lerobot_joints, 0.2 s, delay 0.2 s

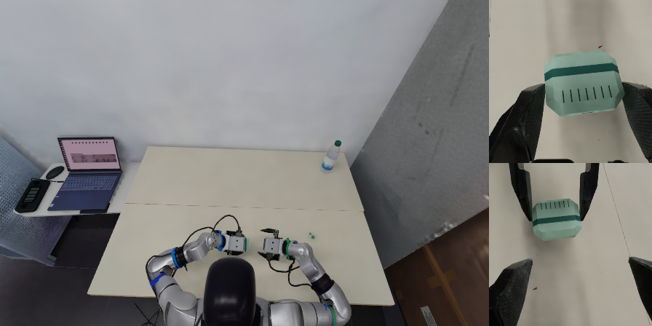R joints -14 -64 4 -36 23 23 51, 259 -95 134, 37 74 -56, 90 -14 42, 74. L joints -56 49 -48 -30 -22 46 -42, 263 -18 95, 19 -69 -70, -93 11 -36, 54. Camera -78 -17 1008, 65 -1 -76, 1 -100 2
{"right_j1.pos": -14.2, "right_j2.pos": -63.6, "right_j3.pos": 3.6, "right_j4.pos": -35.6, "right_j5.pos": 23.4, "right_j6.pos": 23.2, "right_j7.pos": 50.8, "right_grip.pos": 90, "left_j1.pos": -56.4, "left_j2.pos": 49.1, "left_j3.pos": -48.3, "left_j4.pos": -30.4, "left_j5.pos": -22.3, "left_j6.pos": 45.8, "left_j7.pos": -41.6, "left_grip.pos": 66}

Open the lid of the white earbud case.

{"right_j1.pos": -21.3, "right_j2.pos": -61.2, "right_j3.pos": 12.2, "right_j4.pos": -35.1, "right_j5.pos": 20.7, "right_j6.pos": 25.8, "right_j7.pos": 50.2, "right_grip.pos": 89, "left_j1.pos": -57.3, "left_j2.pos": 50.2, "left_j3.pos": -48.1, "left_j4.pos": -28.6, "left_j5.pos": -21.5, "left_j6.pos": 43.1, "left_j7.pos": -43.2, "left_grip.pos": 16}
